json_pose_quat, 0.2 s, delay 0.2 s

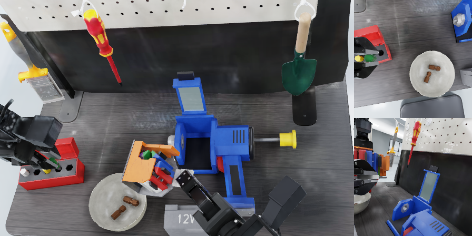R 430 -49 165, 72 67 -17, 1 -27 -96, 7. L 478 254 127, 4 -19 -98, -99 10 -6, 13. Camera 154 -200 856, 49 23 -84, 12 -97 -19
{"right": {"position": [0.430, -0.049, 0.165], "rotation": [0.559, -0.730, 0.233, -0.317], "gripper": 0.007}, "left": {"position": [0.478, 0.254, 0.127], "rotation": [0.048, 0.666, -0.740, 0.085], "gripper": 0.013}}

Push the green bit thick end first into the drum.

{"right": {"gripper": 0.000}, "left": {"position": [0.457, 0.255, 0.122], "rotation": [-0.004, 0.558, -0.829, 0.040], "gripper": 0.006}}
